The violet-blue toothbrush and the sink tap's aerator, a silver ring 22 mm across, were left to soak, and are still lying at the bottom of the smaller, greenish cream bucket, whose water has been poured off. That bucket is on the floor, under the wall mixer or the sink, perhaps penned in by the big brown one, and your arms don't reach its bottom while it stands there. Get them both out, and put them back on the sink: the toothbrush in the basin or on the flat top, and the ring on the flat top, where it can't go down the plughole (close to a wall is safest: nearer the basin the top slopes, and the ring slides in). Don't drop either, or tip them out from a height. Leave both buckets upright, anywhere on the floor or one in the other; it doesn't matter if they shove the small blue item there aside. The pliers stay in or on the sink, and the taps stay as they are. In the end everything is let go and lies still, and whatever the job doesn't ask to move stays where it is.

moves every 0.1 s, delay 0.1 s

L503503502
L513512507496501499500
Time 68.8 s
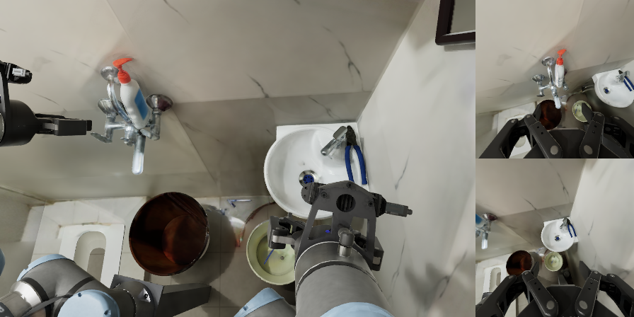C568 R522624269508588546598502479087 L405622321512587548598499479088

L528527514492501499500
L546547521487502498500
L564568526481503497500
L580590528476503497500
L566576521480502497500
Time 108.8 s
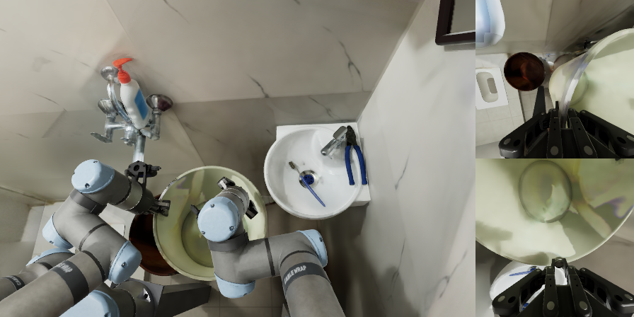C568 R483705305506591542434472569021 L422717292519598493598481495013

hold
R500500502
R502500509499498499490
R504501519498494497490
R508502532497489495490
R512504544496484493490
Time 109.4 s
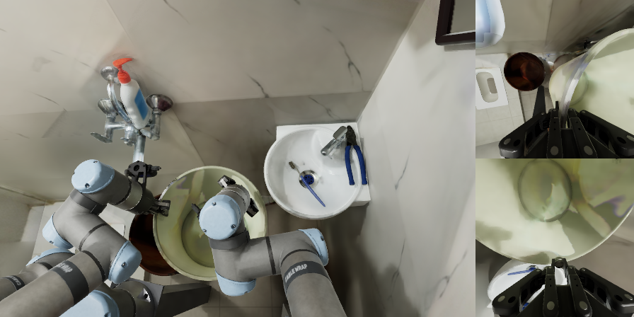C568 R484705307506591542432473568021 L422717292519598493598481495013

R517506555495480492490
R523508565495477491490
R529511573495474490490
R535514578495471490490
R540517581495470490490
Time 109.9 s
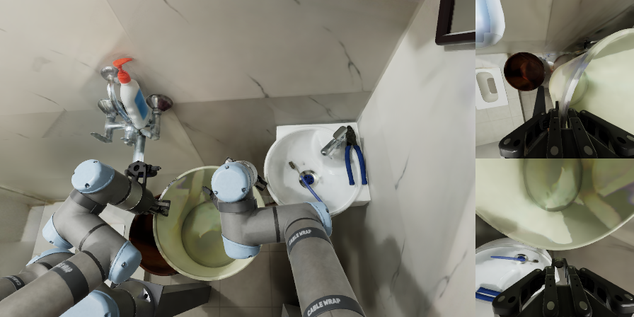C568 R489707323505592539417482553021 L422717292519598493598481495013

R545520581495469490490
R549523579495469490490
R551524575496470491490
R551525569497471492490
R549525562497474493490
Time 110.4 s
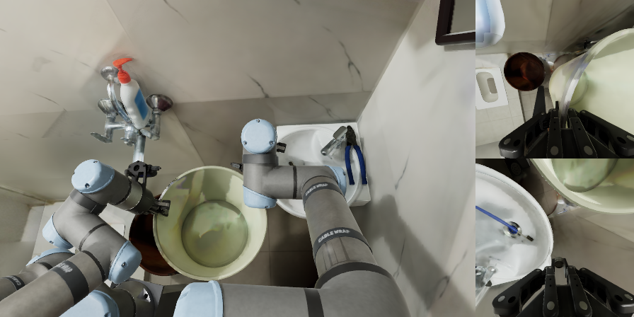C568 R502712347502593536403493525021 L422717292519598493598481495013

R545523553498477494490
R538520542498482495490
R528516530499487496490
R518511519499492498490
R510507511499495499490
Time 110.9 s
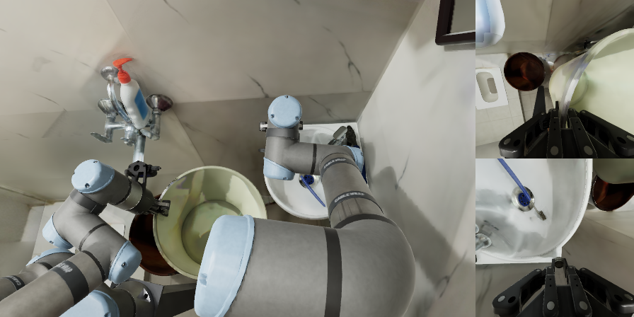C568 R514718362500594535400499503021 L422717292519598493598481495013

R505504506
R502503503
R501502502
hold
hold
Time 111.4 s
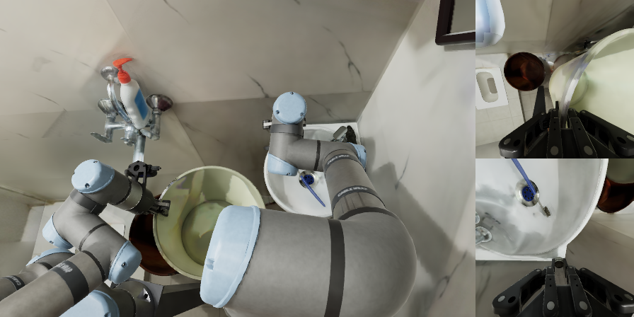C568 R516719364500594534400500499021 L422717292519598493598481495013

hold
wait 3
R500504502
R500512507
R500516510
R500513510
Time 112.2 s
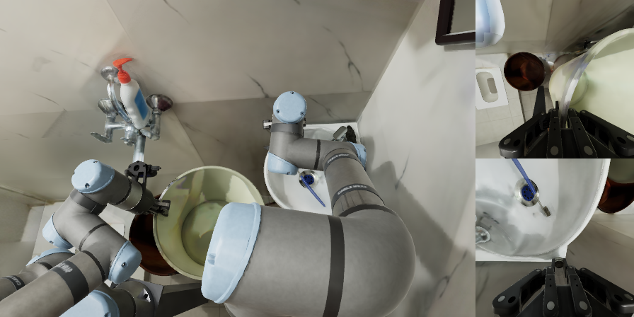C568 R516721365499594534400500499021 L422717292519598493598481495013

R500509507
R500505504
R500502502
hold
hold
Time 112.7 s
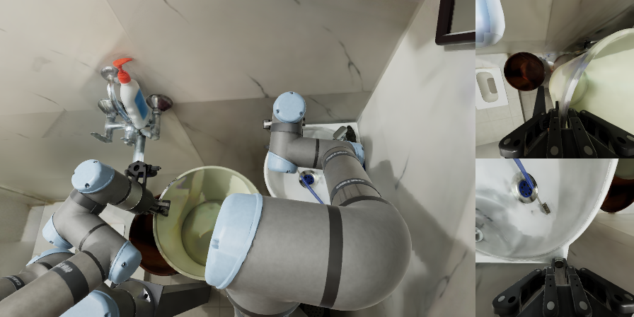C568 R517724367499594534400500499021 L422717292519598493598481495013

hold
R500500500500500500516
R500500500500500500516
R500500500500500500516
R500500500500500500516
R500500500500500500510
